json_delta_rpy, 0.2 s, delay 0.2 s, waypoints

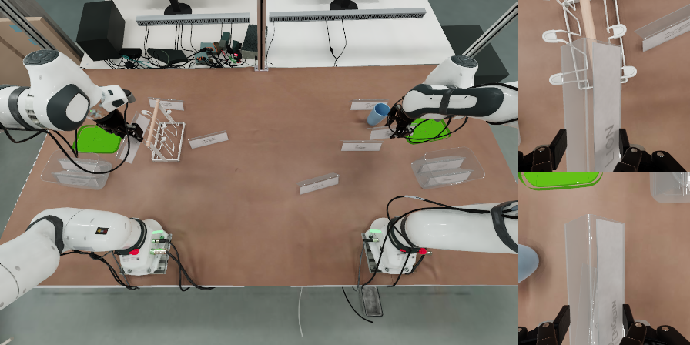R 435 -563 154, -3 -1 -100, -99 -11 3, 60. L 345 512 263, -1 1 -100, -17 -98 -1, 60. Camera -53 22 936, 35 1 -94, -1 -100 -1

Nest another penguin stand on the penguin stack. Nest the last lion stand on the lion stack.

{"right": {"position": {"x": -25.5, "y": -67.4, "z": 8.6}, "rotation": {"roll": 0.7, "pitch": -1.5, "yaw": 1.6}, "grip": 0.23}, "left": {"position": {"x": -3.7, "y": 62.2, "z": 3.0}, "rotation": {"roll": -0.6, "pitch": -0.5, "yaw": 14.4}, "grip": 0.22}}
